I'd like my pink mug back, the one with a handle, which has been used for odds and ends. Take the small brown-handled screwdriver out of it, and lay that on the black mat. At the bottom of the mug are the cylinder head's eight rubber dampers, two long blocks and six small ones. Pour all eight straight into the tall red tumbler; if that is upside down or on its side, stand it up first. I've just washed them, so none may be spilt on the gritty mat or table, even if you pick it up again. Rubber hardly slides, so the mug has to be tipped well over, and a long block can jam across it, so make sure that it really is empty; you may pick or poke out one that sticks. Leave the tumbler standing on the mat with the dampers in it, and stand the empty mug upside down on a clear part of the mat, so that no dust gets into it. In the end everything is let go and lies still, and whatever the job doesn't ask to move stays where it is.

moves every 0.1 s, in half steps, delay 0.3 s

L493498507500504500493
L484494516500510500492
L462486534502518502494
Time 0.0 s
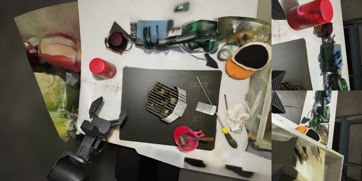C597 R629608212483559579598500521108e608619112 L459647239523560577596500471108e418630117

L450480546502524502500e408470552
L428472561503530504500e385448571
L415464569501538504500
L409458572499538506500
L409456570497538507500
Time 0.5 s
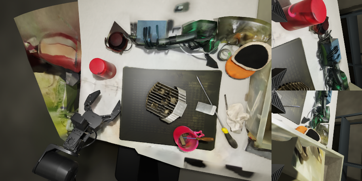C597 R629608212483559579598500521108e608619112 L454644245537560571589499454101e405625126

L422462558495532507500
L430470549495526507500
L454482533497518505500
L465492523497510505500
L485498508496506501500
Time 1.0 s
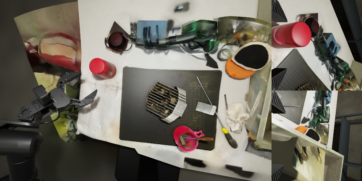C597 R629608212483559579598500521108e608619112 L434633261559563550565500424101e381604146

L495498505
hold
hold
hold
hold
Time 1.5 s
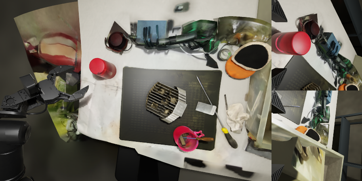C597 R629608212483559579598500521108e608619112 L429632264560565546562500421101e378597153

L505510509
L512518516
L526536528
L540550539500500502500
L546554538
L546548536
L537540529
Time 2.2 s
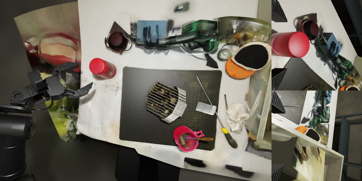C597 R629608212483559579598500521108e608619112 L433637269560565547562500421101e378598157

L532532524
L523520517
L514512510
L505506505
L503502504
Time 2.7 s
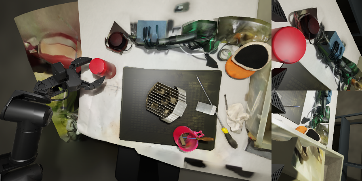C597 R629608212483559579598500521108e608619112 L443648276560566546561500421101e383601165

hold
hold
hold
hold
R500500500500500500460 L500500500500498500460
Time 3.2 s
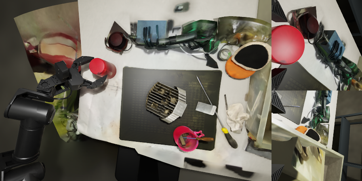C597 R629608212483559579598500521108e608619112 L444649277560566546561500421101e383602166

R500500500500500500460 L500500500500500500460
R500500500500500500460 L502500498500500500460
R500500500500500500460 L500502500500500500460
R500500500500500500472 L500500500500500500460
R500500500500500500482 L500500500500500500460
R500500500500500500492
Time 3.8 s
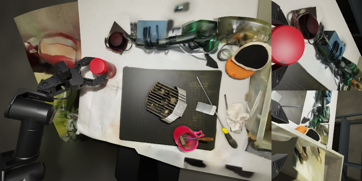C597 R629608212483559579598500521062e608619112 L444649277559566547562500421082e384603166

hold
hold
hold
hold
R487498508504494497500 L500490500
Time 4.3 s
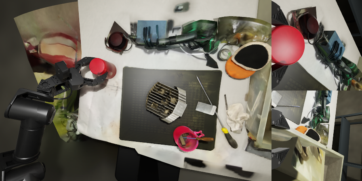C597 R629608212483559579598500521045e607620112 L444649277559566547562500421082e384603166

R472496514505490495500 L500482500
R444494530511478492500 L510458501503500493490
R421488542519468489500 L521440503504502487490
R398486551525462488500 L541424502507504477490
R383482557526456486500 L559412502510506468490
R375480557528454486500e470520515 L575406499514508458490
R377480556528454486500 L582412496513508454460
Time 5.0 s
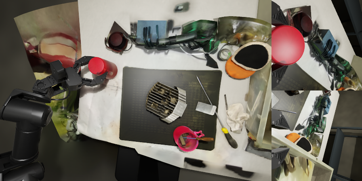C597 R616606219472552581592490538045e602623114 L447641276564561547561497421082e384603166

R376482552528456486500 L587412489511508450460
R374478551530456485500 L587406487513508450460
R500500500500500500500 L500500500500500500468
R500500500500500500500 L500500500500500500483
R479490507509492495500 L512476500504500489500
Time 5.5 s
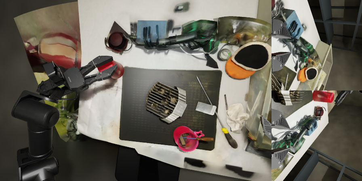C597 R584600234446537576566463565045e595628118 L468618275585526546551482416025e391613165

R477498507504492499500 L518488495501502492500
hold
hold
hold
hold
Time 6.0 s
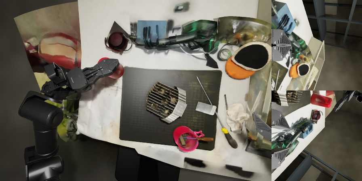C597 R581600235444536575563460567044e595629120 L471615274586521546549480415000e394616165

L486506498501502506540
L475512496499502510540
L452528493497504523540
L435542487494506531540
L413552486494506539540
L400562482492508546540
L407554485494508543538
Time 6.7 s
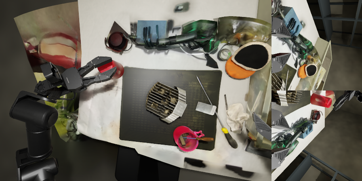C597 R581600235444536574563460567044e595629120 L464619273585532543549485414043e390611165

L423546487495506537525
L450538487496504525513
L466528489496504515505
L483516492497502507500
L495508497
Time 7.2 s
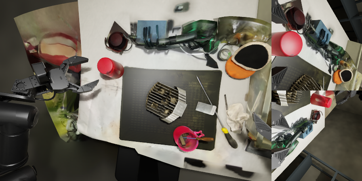C597 R581600235444536574563460567044e595629120 L441632270569563536546500411099e380596165

L500504498
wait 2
L508498503
L517494504
L536500513
L550512521498502500500
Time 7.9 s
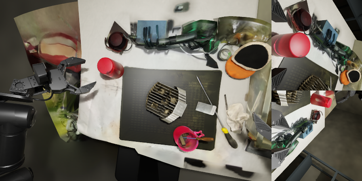C597 R581600235444536574563460567044e595629120 L439634269567565534546500411100e379595166

L560536524
L561548530
L560552526
L554546524
L541536520
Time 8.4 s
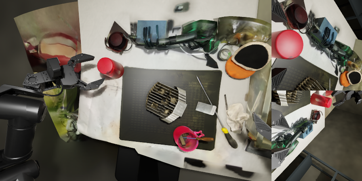C597 R581600235444536574563460567044e595629120 L449639274567566534545499411100e383598171

L535528515
L522516513
L515510508
L507504505
L504502501
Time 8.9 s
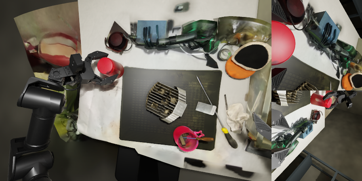C597 R581600235444536574563460567044e595629120 L460649278568566533545499411100e391606177

hold
hold
L490500497
L477500493
L468502490502498500500
L468502490
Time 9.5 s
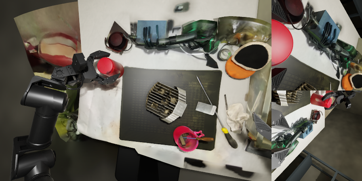C597 R581600235444536574563460567044e595629120 L461650279568566533545499411100e392606177

L481502493
L493500497
hold
hold
hold
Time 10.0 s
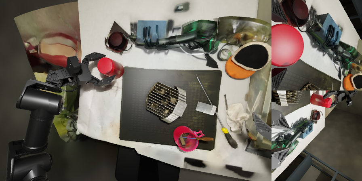C597 R581600235444536574563460567044e595629120 L456650277567565535546500411100e389605175

hold
L500498500500500500460
L500498500500500500460
L500498500500500500460
L498500500500500500460
L500500500500500500460
L500500500500500500460
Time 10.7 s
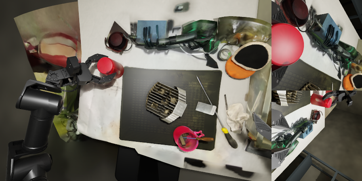C597 R581600235444536574563460567044e595629120 L456650277567565535546500411082e389605175

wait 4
R490498503504498497500 L500492500
R481498507506494497500 L500482500
R460496514513488494500 L508460501501502496490
R443492522519484491500 L518442501504502489490
R419490528525478490500 L536424501505502479490
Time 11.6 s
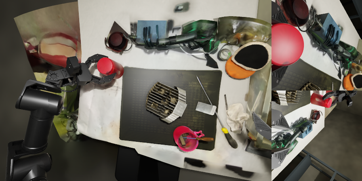C597 R580599236443535574561458567044e595629120 L456649277567566534546499411082e389605174

R403486530532474487500 L550414497506504471490
R393486530534472487500 L570410492508506458490
R391486528532472487500 L579408490509506452490
R406488522529476490500 L581410484507506450490
R422490517525480492500 L579406485507506450490
